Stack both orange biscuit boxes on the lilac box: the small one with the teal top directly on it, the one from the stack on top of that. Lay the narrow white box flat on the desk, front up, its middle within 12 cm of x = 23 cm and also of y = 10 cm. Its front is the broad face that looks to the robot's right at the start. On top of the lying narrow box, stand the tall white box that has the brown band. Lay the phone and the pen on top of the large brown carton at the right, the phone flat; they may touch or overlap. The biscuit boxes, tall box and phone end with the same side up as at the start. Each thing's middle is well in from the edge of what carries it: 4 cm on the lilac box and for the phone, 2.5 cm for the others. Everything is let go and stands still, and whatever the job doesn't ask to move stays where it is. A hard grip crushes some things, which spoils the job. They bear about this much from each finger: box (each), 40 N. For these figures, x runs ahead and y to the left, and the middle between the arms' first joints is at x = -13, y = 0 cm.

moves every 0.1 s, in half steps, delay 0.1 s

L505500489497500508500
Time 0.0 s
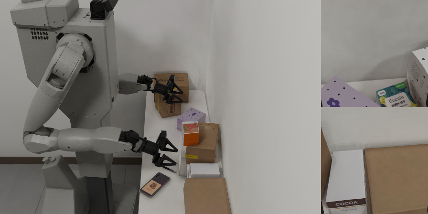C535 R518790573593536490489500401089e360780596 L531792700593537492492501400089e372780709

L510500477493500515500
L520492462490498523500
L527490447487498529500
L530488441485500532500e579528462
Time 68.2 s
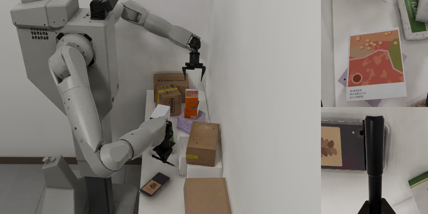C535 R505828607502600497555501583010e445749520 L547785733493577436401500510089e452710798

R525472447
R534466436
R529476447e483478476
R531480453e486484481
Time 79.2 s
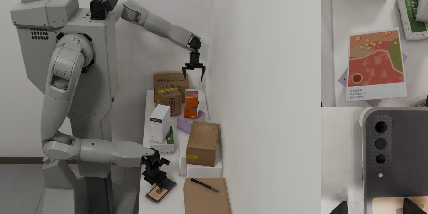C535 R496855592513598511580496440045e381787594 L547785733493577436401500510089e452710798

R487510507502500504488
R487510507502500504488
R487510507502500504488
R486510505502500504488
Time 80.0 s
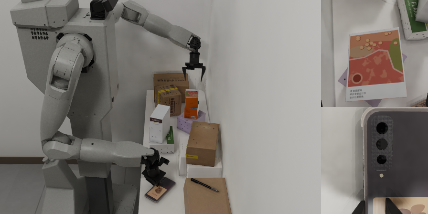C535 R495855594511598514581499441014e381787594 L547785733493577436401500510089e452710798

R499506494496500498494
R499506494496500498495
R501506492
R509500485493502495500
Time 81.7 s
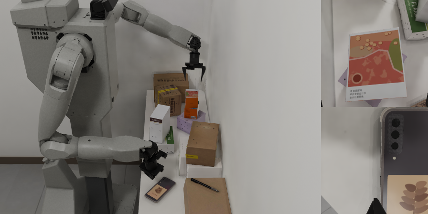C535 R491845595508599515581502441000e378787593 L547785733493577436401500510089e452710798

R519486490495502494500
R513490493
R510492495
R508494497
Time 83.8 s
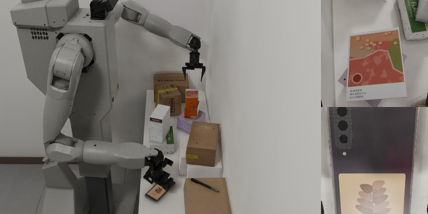C535 R499850586511599513580499441088e386788591 L547785733493577436401500510089e452710798

R501512506
R500506504
R500504502
hold
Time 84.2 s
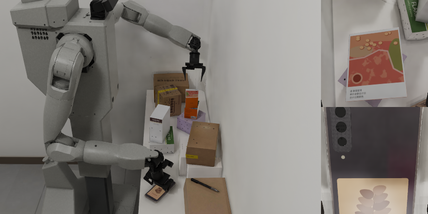C535 R499852586511599513580499441088e386788591 L547785733493577436401500510089e452710798

hold
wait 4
R500506502
R500514504
R501518506500502502500
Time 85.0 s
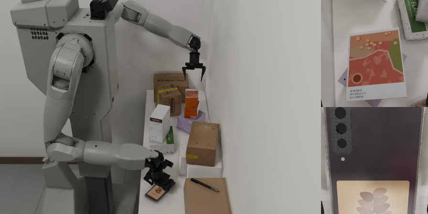C535 R500853586511598514581499441088e386788592 L547785733493577436401500510089e452710798

R499518506
R500516504
R500518504
R498512502500500502494
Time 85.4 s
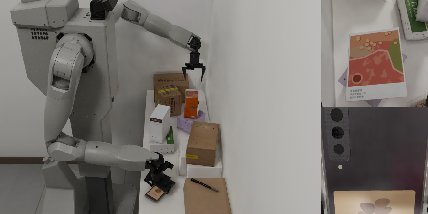C535 R500857587510599514580500440088e387789593 L547785733493577436401500510089e452710798

R500504502500500502494
R500504502498500500488
R502504500498500498488
R502504500498500498488
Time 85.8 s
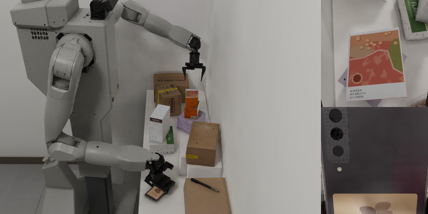C535 R499857588509599514580501440080e387789593 L547785733493577436401500510089e452710798

R502504498498500498488
R502504498498500498494
R502504498498500500494
R502490498498500498494
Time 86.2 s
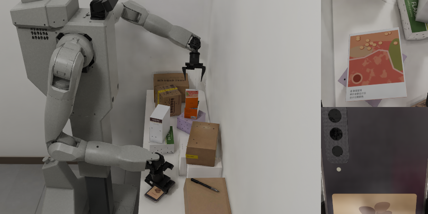C535 R499857588509599514580501440079e387789593 L547785733493577436401500510089e452710798

R502476498498500498504
R500460500
R500448500
R502446496
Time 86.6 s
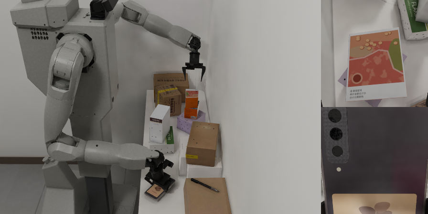C535 R499853588510599514580500440079e387788592 L547785733493577436401500510089e452710798

R502448496
R500468498
R500486498
R498496498
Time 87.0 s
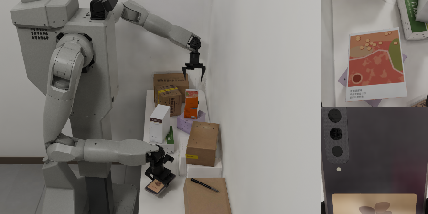C535 R500846588510599513580500440079e386788591 L547785733493577436401500510089e452710798

R498498498
R498498498
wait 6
R504472496
R507446489
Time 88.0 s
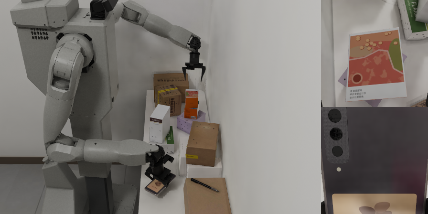C535 R499845588510599514580500440079e387788590 L547785733493577436401500510089e452710798

R525418469500496498500
R539406452500494498500
R555404430498492496500
R564410421497492494500e566492401
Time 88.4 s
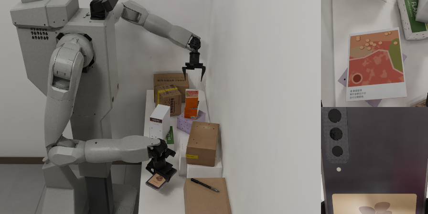C535 R502831583507599515582503443079e391788582 L547785733493577436401500510089e452710798

R568424421498492496500e572486394
R569432413498492498500
R570448414496496498500
R561462427498496498500e560472416
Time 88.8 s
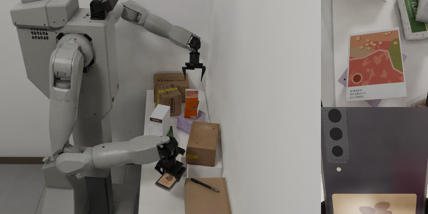C535 R514817567508599515585501447079e403786565 L547785733493577436401500510089e452710798

R551472449e549466411
R532482461e530468421
R540484438494500499500
R548484441498496496500
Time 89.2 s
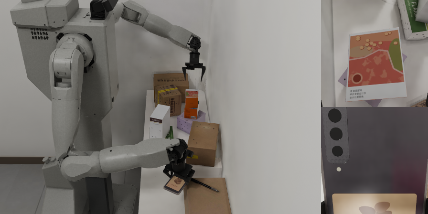C535 R522813558507599515586501449079e412781552 L547785733493577436401500510089e452710798

R555484446e550464439
R538488462e531462432
R539490448496500500500e533458432
R547492433496498500500
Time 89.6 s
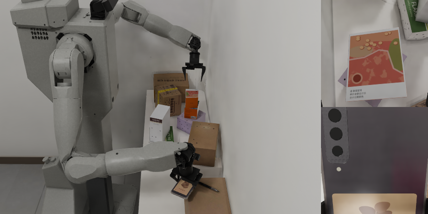C535 R529812552507598516587502451079e419776543 L547785733493577436401500510089e452710798

R559492430
R542490456e534466460
R543496464502498498500e534462456
R543502447
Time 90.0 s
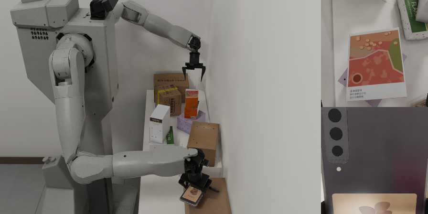C535 R538812543507598516588502453079e427771537 L547785733493577436401500510089e452710798

R557502424496500498500
R543496453e536470476
R533506472e526474477
R523518473500498500500
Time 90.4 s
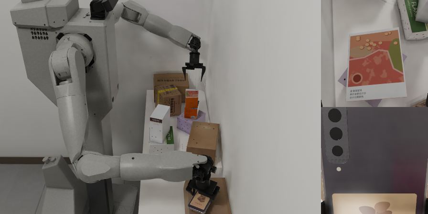C535 R545813535507599516589501454079e433766532 L547785733493577436401500510089e452710798

R522522464
R522518478
R519512490e515486490
R514508495e511484487
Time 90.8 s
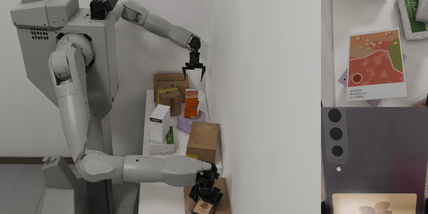C535 R548818529506599515589501454079e437764531 L547785733493577436401500510089e452710798

R507504491
R506504483500500498500
R507508491
R504514498
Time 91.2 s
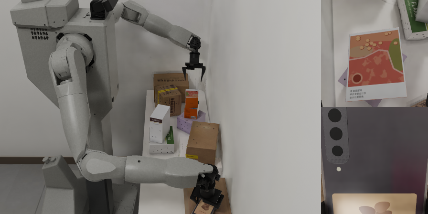C535 R549820529506599516589502455079e438762530 L547785733493577436401500510089e452710798

R506514499e501494494
R504508502e501492490
R502504500500500500514
R504502496500502498511
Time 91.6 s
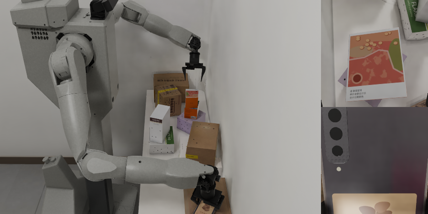C535 R550821529507599516590501456080e438761529 L547785733493577436401500510089e452710798

R502502498500500500509
hold
hold
R500504498
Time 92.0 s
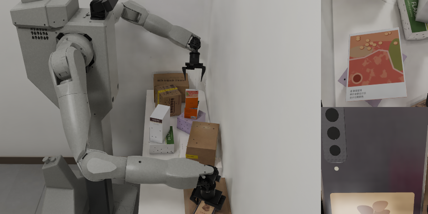C535 R550821529507599516590501456088e438761529 L547785733493577436401500510089e452710798

hold
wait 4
R498480498498502498500
R495458494
R491432493
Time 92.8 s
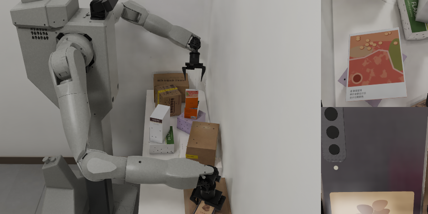C535 R550820529507599515589501455088e438761528 L547785733493577436401500510089e452710798

R491418487
R485420489e481458450
R479432494e477456448
R485460491
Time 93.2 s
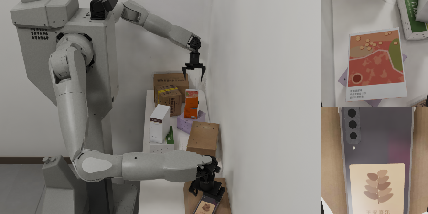C535 R548806528508598516589500455088e435756522 L547785733493577436401500510089e452710798

R497480490
hold
R499502506
R499500506
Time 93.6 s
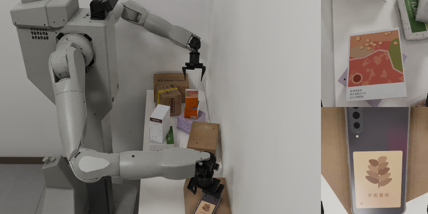C535 R547802526508599514589499455088e434753518 L547785733493577436401500510089e452710798

hold
hold
hold
hold
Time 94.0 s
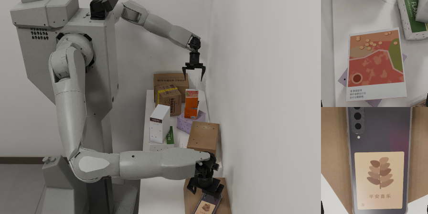C535 R546802526508599514589499455088e433753518 L547785733493577436401500510089e452710798

hold
hold
hold
hold
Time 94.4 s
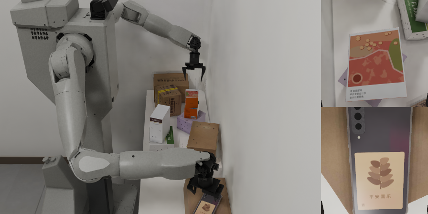C535 R546802526508599514589499455089e433753518 L547785733493577436401500510089e452710798

hold
hold
hold
hold
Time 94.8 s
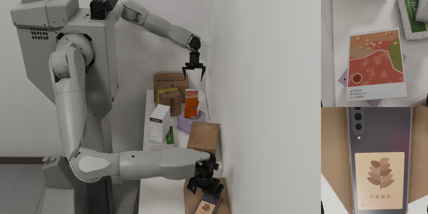C535 R546802527508599514589499455089e433753518 L547785733493577436401500510089e452710798

done
